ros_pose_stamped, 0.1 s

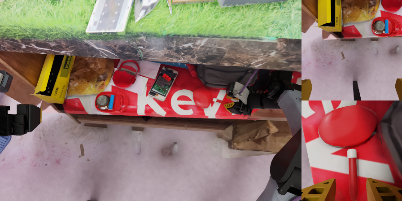R 461 -299 39, 22 63 -75, 96 -26 7, 31. L 276 320 306, 45 -2 -89, 0 -100 3, 93. Camera 155 -20 760, 37 3 -93, 8 -100 0
right_pose: {position: {x: 0.4608, y: -0.2989, z: 0.0387}, orientation: {x: -0.733, y: -0.579, z: -0.302, w: 0.190}}
right_gripper: {position: 0.0305}
left_pose: {position: {x: 0.2765, y: 0.3197, z: 0.3056}, orientation: {x: 0.972, y: 0.005, z: 0.233, w: 0.012}}
left_gripper: {position: 0.0930}

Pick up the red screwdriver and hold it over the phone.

right_pose: {position: {x: 0.4623, y: -0.3105, z: 0.0502}, orientation: {x: -0.711, y: -0.588, z: -0.330, w: 0.198}}
right_gripper: {position: 0.0296}
left_pose: {position: {x: 0.2764, y: 0.3197, z: 0.3057}, orientation: {x: 0.972, y: 0.005, z: 0.234, w: 0.012}}
